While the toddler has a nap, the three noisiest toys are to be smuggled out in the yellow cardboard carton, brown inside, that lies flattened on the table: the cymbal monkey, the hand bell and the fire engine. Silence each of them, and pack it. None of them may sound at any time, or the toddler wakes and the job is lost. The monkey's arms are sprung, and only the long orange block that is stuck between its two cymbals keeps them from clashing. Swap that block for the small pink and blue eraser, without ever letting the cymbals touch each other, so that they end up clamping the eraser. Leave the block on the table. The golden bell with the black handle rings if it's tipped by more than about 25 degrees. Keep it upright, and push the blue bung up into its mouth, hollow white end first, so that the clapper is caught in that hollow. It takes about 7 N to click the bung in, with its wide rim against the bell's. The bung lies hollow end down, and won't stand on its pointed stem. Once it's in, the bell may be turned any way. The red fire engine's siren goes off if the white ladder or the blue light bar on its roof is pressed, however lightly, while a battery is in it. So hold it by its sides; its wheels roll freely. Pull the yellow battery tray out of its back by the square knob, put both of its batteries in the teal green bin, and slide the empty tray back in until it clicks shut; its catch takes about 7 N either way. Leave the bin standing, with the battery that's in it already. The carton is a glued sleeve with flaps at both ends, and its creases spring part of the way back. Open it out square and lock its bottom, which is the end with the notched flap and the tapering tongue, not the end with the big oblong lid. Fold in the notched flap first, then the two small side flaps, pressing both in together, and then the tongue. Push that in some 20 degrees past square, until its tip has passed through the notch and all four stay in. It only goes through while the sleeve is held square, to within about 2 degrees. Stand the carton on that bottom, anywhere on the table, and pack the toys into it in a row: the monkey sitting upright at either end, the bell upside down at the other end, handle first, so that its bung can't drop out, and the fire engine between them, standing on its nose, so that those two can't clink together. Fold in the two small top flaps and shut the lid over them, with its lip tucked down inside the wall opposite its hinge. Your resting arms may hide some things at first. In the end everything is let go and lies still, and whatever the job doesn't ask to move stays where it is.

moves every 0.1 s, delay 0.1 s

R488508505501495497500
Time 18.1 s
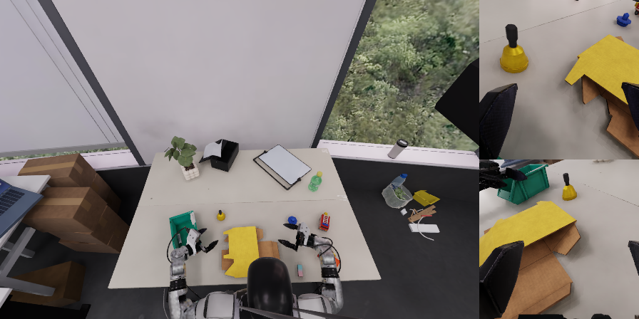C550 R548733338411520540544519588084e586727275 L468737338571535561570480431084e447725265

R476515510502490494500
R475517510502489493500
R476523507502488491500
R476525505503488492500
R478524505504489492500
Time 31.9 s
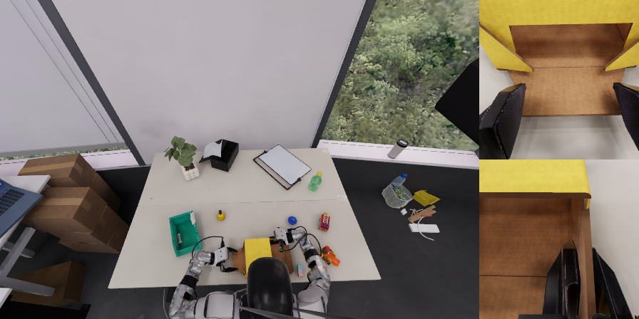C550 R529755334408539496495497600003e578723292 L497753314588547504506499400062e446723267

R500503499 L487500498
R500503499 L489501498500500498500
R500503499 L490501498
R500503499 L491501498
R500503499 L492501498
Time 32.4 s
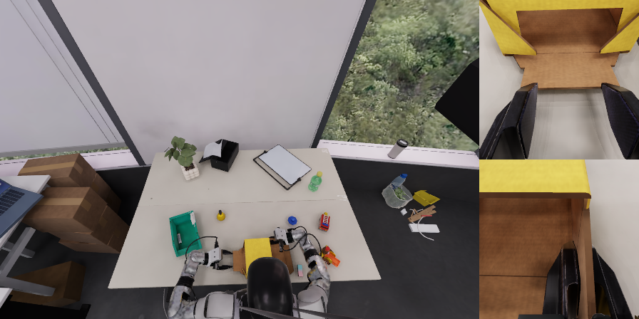C550 R529755334408539496495497600003e578723292 L491753314589545505505500400051e446722266

R500503499 L492500498e495493501
R500503499 L494501498499500499500e495492502
R500503499 L498501497
R500503499 L502502498
R500503499 L501501499
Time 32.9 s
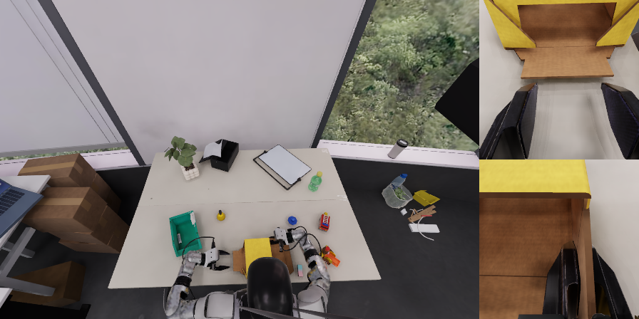C550 R529755334408539496495497600003e578723292 L488753313590544504505499400051e444720266

R500503499 L501502499
R500503499 L501501499
R500503499
R500503499
R500503499
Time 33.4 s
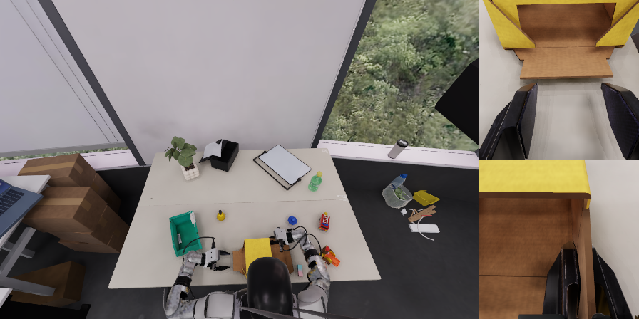C550 R529755334408539496495497600003e578723292 L488753313590544504505499400051e444721266

R500503499
R500503499
R500503499
R500503499
R500503499
R500503499 L504509501500500500470
R500503499 L508517502500500500470
R500503499498501499499 L511517502500500501483
R500503499497501499499 L513512500
R500503499 L515501500
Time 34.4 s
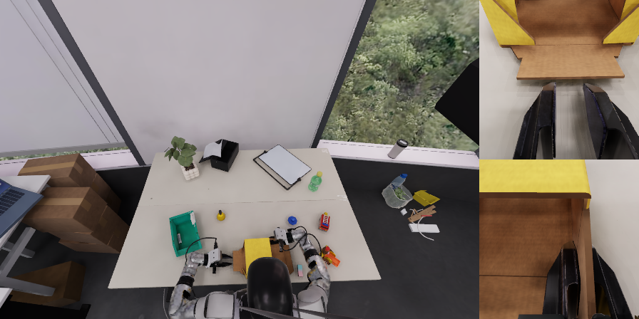C550 R529755334408539496495497600003e578723292 L491756314590543505506499400021e446723267

R500503498 L517493501
R500503498 L517488501
R500503498 L517486501
R500503498 L519487501
R500503498 L521489501
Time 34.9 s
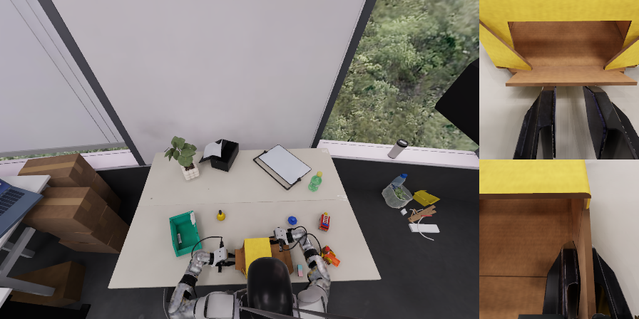C550 R529755334408540496495499600003e578723292 L498754314589545504506498400021e446722268

R500503498 L522491502
R500503498 L521494501
R500503498e502495503 L515496500
R500503498e503495503 L513498500
R500503499 L513499500
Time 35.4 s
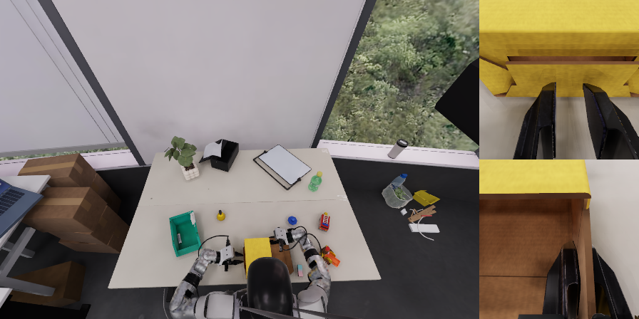C550 R529755334408540496496499600003e578723292 L505751315589545505506497400021e446723270

R500503499 L511499500
R500503499 L510499500
R499503499 L512499500
R499503499 L512499500
R499503499 L513499499
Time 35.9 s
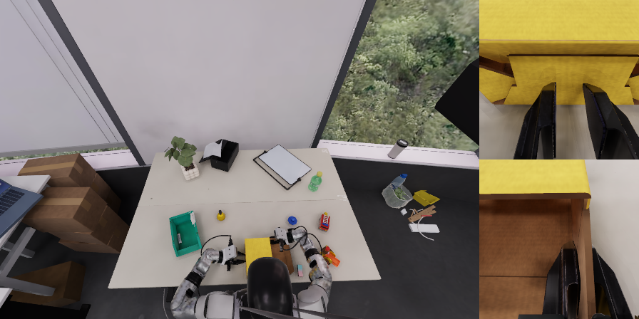C550 R530755334408540496496499600003e579722293 L507751315589545504507497400021e447724271

R498503499 L513499500
R498503498 L511499500
R498503499 L508499499
R498503499 L505499499
R499503499 L505499499
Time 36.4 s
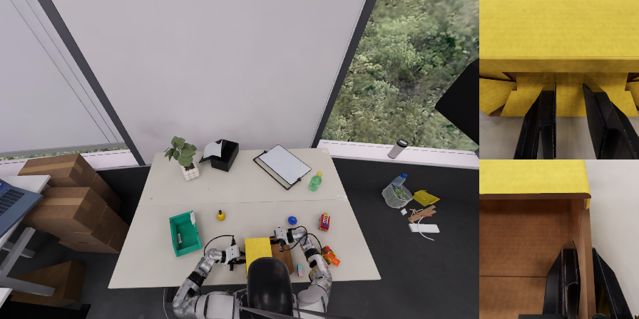C550 R530755334408540496496499600003e579722293 L510751315589545505506497400021e448725272

R498503498 L505499499
R498503498 L505499499
R498503499 L503499499
R498503499
R498503499
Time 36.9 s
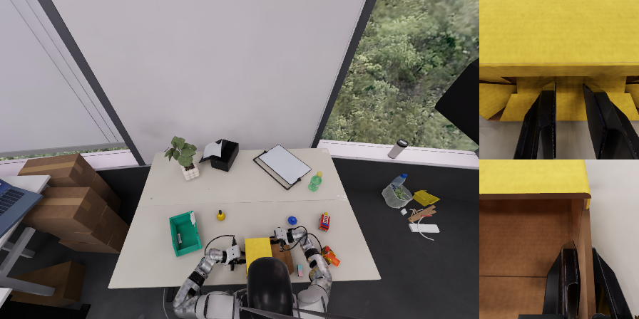C550 R530755334408540496496499600003e579722293 L511751315589545505506498400021e448725272

R498503498
R498503499
R498503499
R499503499
R498503499
R498503499 L491499499
R498503499 L482498498
R498503498 L473495498
R498503499 L469492500
R498503499 L468486500
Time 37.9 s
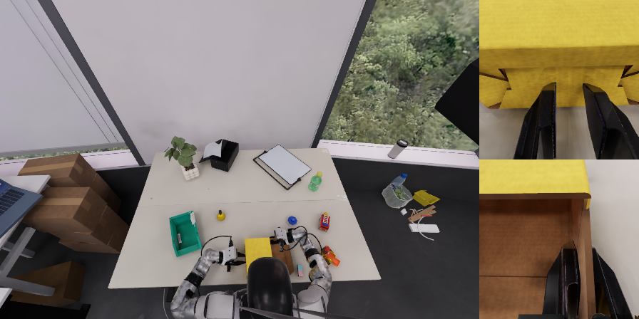C550 R530755334408540496496499600003e579722293 L506750314589545503504499400021e446723270

R499503498 L466482501
R499503498 L464478501
R499503498 L462475502
R499503498 L474481503
R499503498 L486489504501497499500
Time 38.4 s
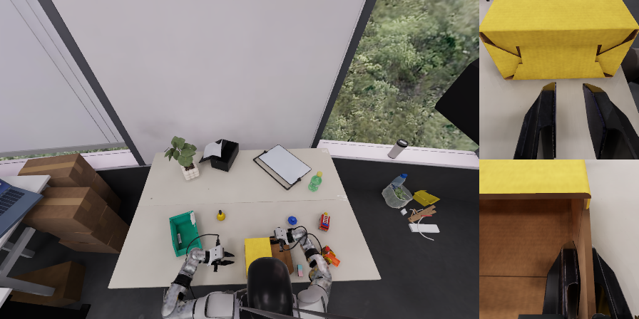C550 R530755334408540496496499600003e579722293 L493743313590544502504498400021e442716266

R499503499 L494495504
R499503498 L494498503
R499503498 L495498503
R499503498 L495498503
R499503499 L496499503
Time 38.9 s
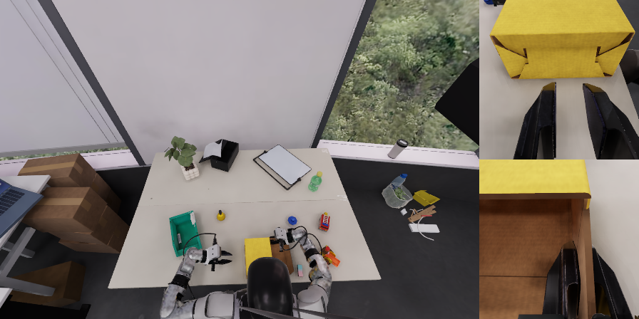C550 R530755334408540496496499600003e579722293 L491741313590543504505499400021e441715265

R499503498 L497500502
R499503498 L498500501
R499503498
R499503498
R499502498
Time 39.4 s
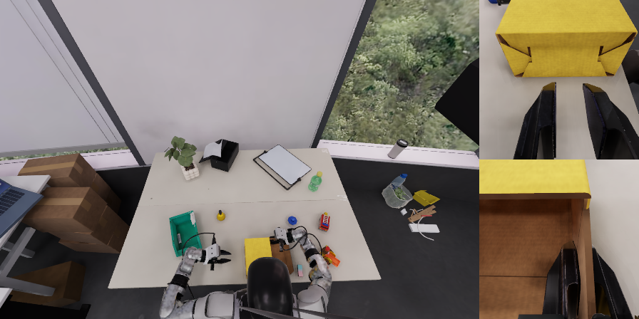C550 R530755334408540497496499600003e579722293 L490741314590544505506499400021e441714265

R499503498
R499503498499500500514
R499503498499500500511
R499500500500500501507
R498494503
R498494503
